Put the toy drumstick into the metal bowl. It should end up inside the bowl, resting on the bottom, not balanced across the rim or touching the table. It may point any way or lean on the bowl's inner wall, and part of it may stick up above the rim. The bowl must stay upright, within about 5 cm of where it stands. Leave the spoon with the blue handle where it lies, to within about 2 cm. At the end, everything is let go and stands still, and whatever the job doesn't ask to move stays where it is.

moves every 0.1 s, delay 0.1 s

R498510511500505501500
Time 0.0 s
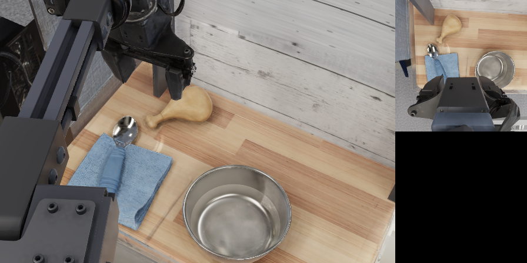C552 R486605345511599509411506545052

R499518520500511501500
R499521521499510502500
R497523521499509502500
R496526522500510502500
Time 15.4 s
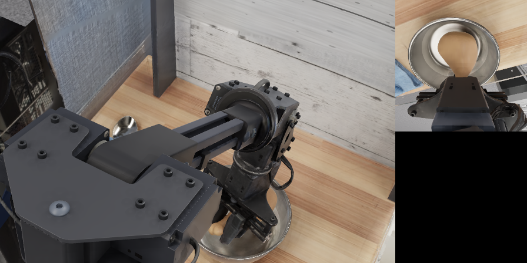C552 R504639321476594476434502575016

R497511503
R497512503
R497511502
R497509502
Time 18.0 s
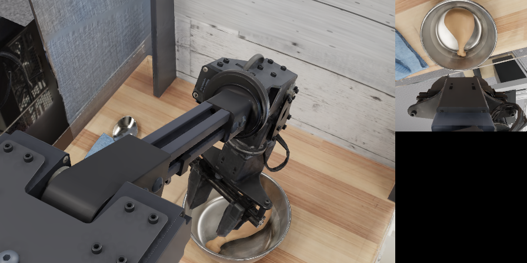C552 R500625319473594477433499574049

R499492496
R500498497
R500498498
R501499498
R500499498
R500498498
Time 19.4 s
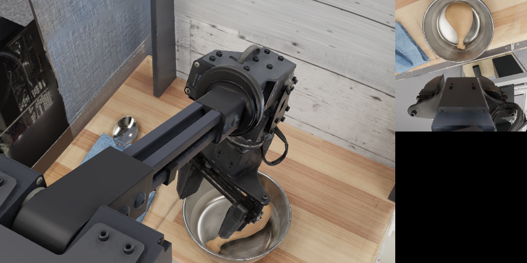C552 R500623318474594478433499574051

hold
hold
hold
hold
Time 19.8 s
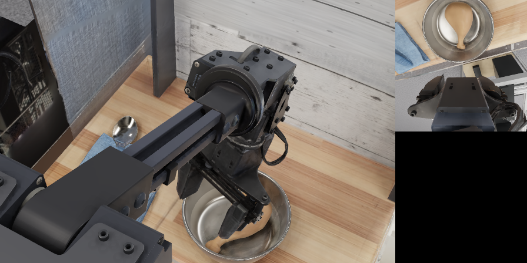C552 R500623318474594478433499574051

hold
hold
hold
hold
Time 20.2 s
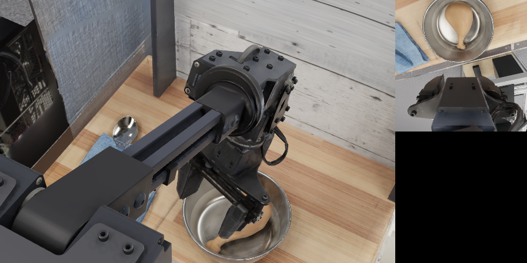C552 R500623318474594478433499574051

done
